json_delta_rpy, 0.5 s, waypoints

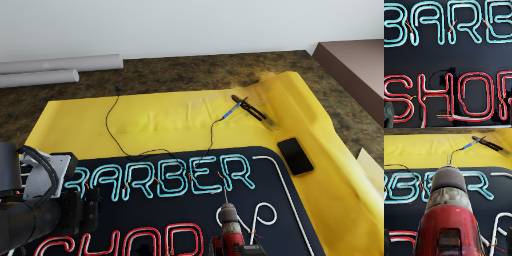R 188 -51 206, 94 -5 -35, -5 -100 1, 98. L 275 272 311, 48 0 -88, -2 -100 -2, 98. Camera 115 49 706, 65 -7 -76, -10 -99 0

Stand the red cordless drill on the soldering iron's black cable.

{"right": {"grip": 0.10}, "left": {"grip": 0.15}}
